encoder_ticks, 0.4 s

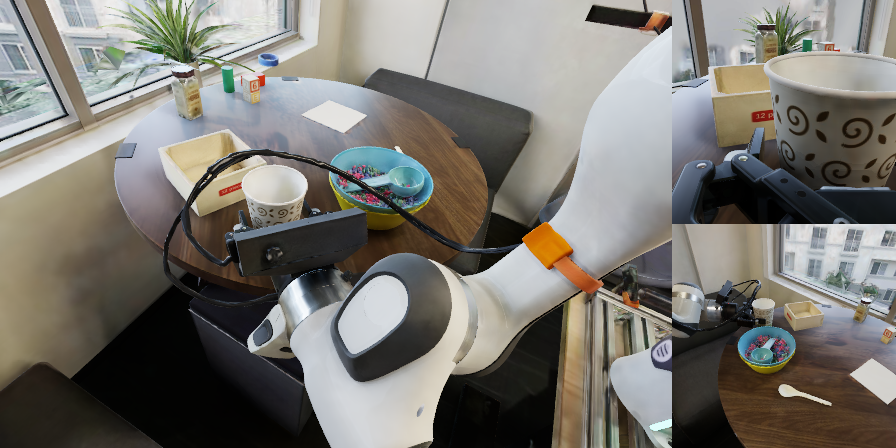R joints 27 30 13 -112 -105 99 -39, 662 224 59, 82 -57 -8, -57 -82 0, 88. Camera 418 512 397, 31 -65 -69, -85 -52 11
2350,2389,2196,769,852,3175,1600,88

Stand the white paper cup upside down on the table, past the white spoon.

2360,2431,2204,836,922,3116,1576,88
